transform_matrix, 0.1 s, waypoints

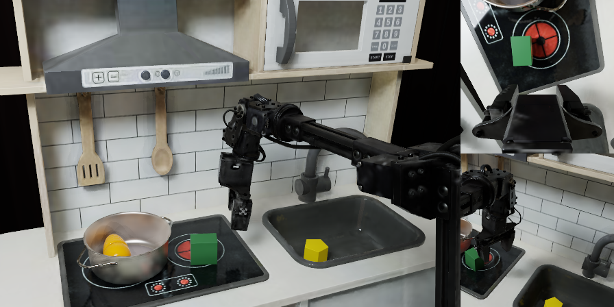R 357 54 70, 4 8 -100, 93 -36 0, 49. Camera -193 332 420, 84 -40 -38, -42 -91 3
matrix: 0.356 0.934 0.035 0.357 0.930 -0.358 0.084 0.054 0.091 0.003 -0.996 0.070; gripper: 0.049

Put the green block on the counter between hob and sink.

matrix: 0.334 0.942 0.037 0.355 0.937 -0.336 0.096 0.088 0.103 0.003 -0.995 0.066; gripper: 0.050
